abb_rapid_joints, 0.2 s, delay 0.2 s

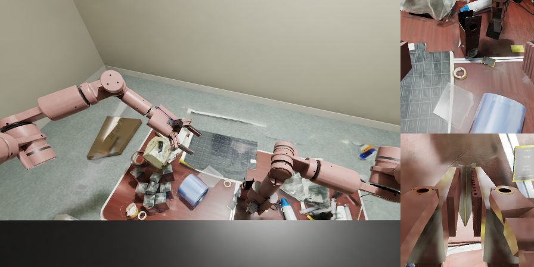R joints -65 76 38 -95 37 90 -71, 249 -205 95, -7 5 -100, 67 75 -1, 8. L joints -133 -79 139 -76 -89 61 63, 424 19 329, -26 -77 -59, -95 32 0, 78. Torso joints 15. Base. Camera 63 0 868, 61 1 -79, 0 -100 -1
T_ROB_R: MoveAbsJ [-64.8,76.0,37.5,-94.7,36.8,89.7,-71.4], vmax, fine, tool0;
T_ROB_R: g_MoveTo 8.0;
T_ROB_L: MoveAbsJ [-133.3,-79.4,138.7,-76.2,-89.1,61.3,63.2], vmax, fine, tool0;
T_ROB_L: g_MoveTo 77.6;
Set_torso [14.9];
Set_base [0.0,0.0,0.0];

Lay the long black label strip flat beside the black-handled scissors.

T_ROB_R: MoveAbsJ [-68.0,63.3,46.0,-97.2,41.3,87.3,-71.8], vmax, fine, tool0;
T_ROB_R: g_MoveTo 6.8;
T_ROB_L: g_MoveTo 76.8;
Set_base [0.0,0.0,-0.2];
